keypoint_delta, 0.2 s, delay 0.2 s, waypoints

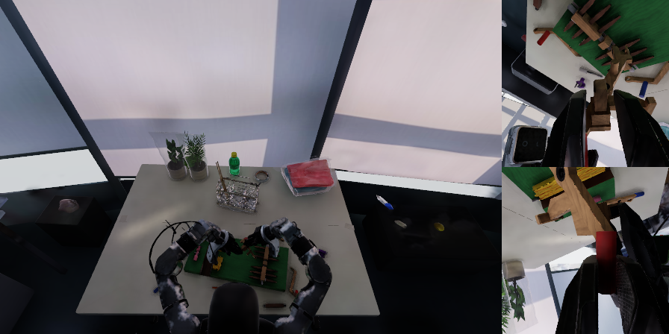R 8 845 412, -73 68 1, -32 -33 -89, 13. L -20 888 396, 63 77 -8, -41 42 81, 21. Camera 1073, 2 73 69, 100 -3 0

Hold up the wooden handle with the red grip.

R500500499496495491504504514 L494490499497501504502497497
